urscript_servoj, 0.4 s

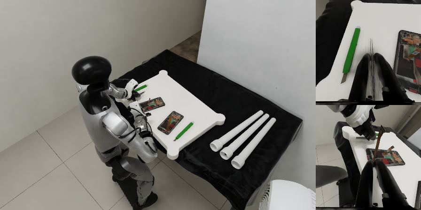R joints -26 -40 65 -29 20 27 -7, 222 57 80, 47 78 -40, 87 -37 31, 0. L joints -6 55 -33 -28 -75 19 56, 289 183 64, 78 11 -61, 14 -99 -1, 6. Camera -189 -674 1015, 40 55 -73, 81 -59 0
servoj([-0.4497, -0.6914, 1.1333, -0.5006, 0.3558, 0.4667, -0.1137]) # right
rq_move(255) # right
servoj([-0.1014, 0.9519, -0.5805, -0.4943, -1.3141, 0.3243, 0.9788]) # left
rq_move(234) # left

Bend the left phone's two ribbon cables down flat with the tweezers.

servoj([-0.1208, 0.9655, -0.5490, -0.5170, -1.3305, 0.3191, 0.9939]) # left
rq_move(255) # left
